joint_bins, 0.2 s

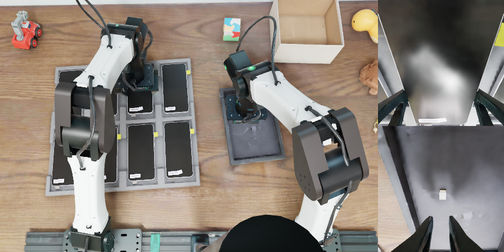R joints 21 113 77 -55 -1 21, 330 -123 41, -1 0 -100, 0 -100 0, 20. L joints -11 134 109 -70 1 -13, 423 175 32, -9 0 -100, 6 -100 -1, 76. Camera 18 15 885, 33 1 -94, 0 -100 -2

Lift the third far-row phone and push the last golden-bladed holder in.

128 128 127 129 128 128 54 128 129 126 131 128 128 167
